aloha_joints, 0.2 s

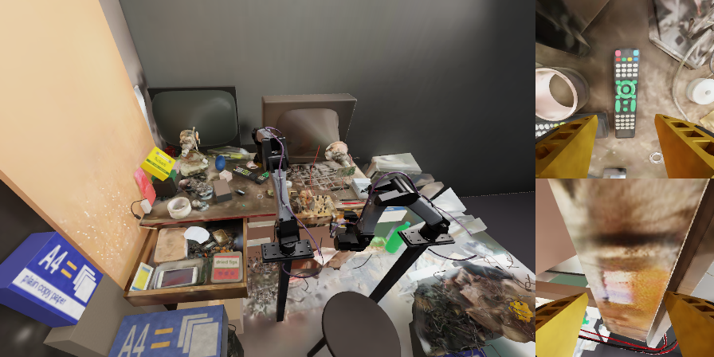R joints 85 143 54 -2 80 0, 188 -36 -75, 98 -9 -18, 18 1 98, 93. L joints 8 134 122 -70 10 49, 488 351 75, 16 -15 -98, -67 -74 0, 66. Camera -441 440 729, 78 -9 -62, -11 -99 0
[0.135, 2.340, 2.131, -1.219, 0.169, 0.858, 0.71, 1.483, 2.493, 0.934, -0.040, 1.391, 0.001, 1.00]

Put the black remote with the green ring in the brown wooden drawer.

[0.127, 2.370, 2.160, -1.224, 0.191, 0.882, 0.70, 1.482, 2.508, 0.944, -0.017, 1.350, -0.004, 1.00]
